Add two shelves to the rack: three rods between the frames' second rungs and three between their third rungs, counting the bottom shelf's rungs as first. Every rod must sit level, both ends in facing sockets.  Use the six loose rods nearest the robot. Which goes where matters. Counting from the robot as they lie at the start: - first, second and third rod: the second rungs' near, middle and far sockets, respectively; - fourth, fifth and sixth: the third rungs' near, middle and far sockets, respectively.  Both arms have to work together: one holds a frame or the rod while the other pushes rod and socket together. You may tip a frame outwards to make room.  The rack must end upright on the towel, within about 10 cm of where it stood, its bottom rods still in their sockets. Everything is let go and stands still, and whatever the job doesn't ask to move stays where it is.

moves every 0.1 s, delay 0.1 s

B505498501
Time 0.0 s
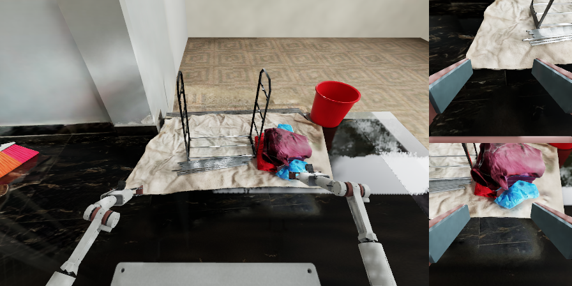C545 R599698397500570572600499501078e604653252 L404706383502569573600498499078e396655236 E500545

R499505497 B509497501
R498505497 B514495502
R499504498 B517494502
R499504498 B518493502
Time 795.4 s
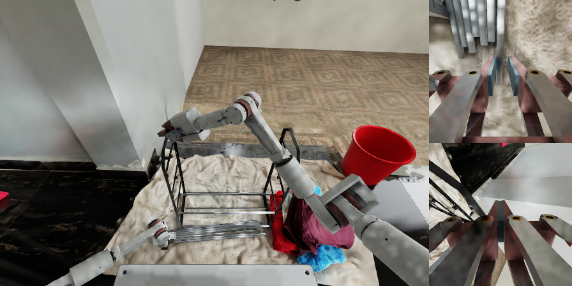C545 R455620379431557544451418531000e572626310 L443765341499599510512510401017e392656268 E500545

L503501498
L504501499
Re500501500 L504501499e499498506
L504501499
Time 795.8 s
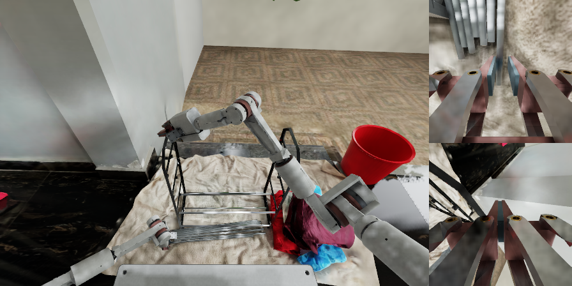C545 R455620379431557544452418531000e572626310 L445765341499599510512510401017e392655269 E500545

L504501499
L505500499
Re501501500 L504501498e500498505
L504501498
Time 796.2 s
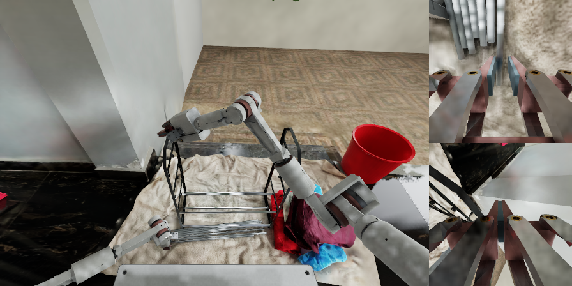C545 R455620379431557544451418531000e572626310 L446765341499599510512510401017e392655270 E500545

L504501499
Re500501500 L503501499e501499505
L504501499
L504501499
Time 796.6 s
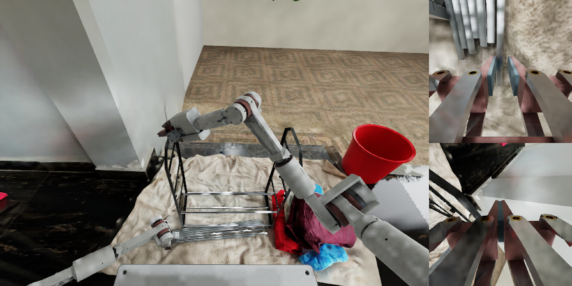C545 R454620379431557544451418530000e572626310 L447765341499599510512510401017e392654272 E500545

Re501500500 L503501499e501499503
L504501498
L503501498
L502501499
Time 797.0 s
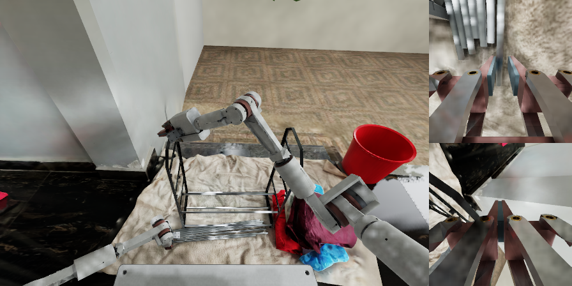C545 R455620379431557544451418531000e572626310 L447765342499599510512510401017e392654273 E500545

L502501499
L502501498
L501501498
L501501498
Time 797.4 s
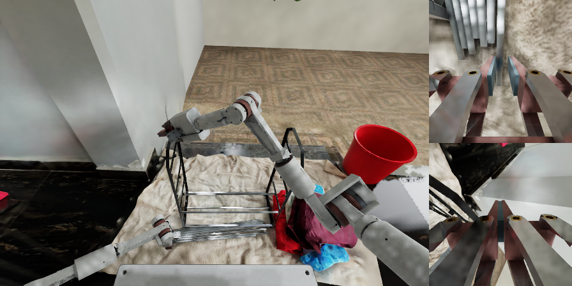C545 R455620379431557544452418531000e572626310 L448765342499599510512510401017e392654273 E500545

L501501498
L501501498
L501501498
L501501498
L501501498
L501501498
L502501498
L502501498
hold
L501500498
L501499498
L501498498
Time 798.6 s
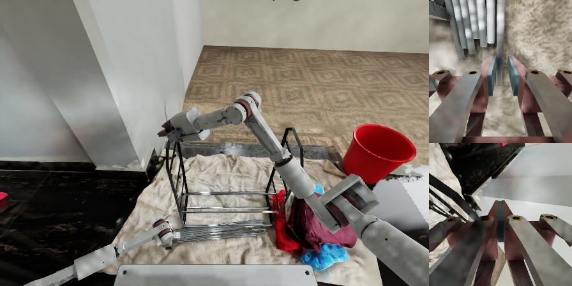C545 R455620379431557544452418531000e572626310 L448765341499599510512510401017e392654273 E500545

L501498499
Le504501498
Le504502498
L501501499
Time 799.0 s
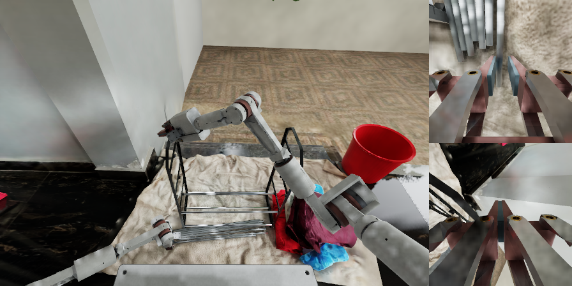C545 R455620379431557544451418531000e572626310 L448765341500599510513510401017e392654272 E500545

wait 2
B495499499
B491499500
B486499500
B483498500
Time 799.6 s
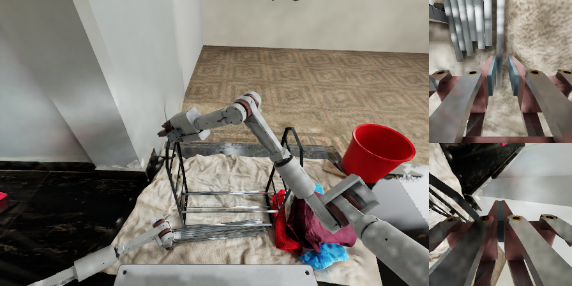C545 R455620378431557544451418531000e572626309 L448765340500599510513510401017e392654271 E500545

B482498500
B487493500
B493489500
B498484500
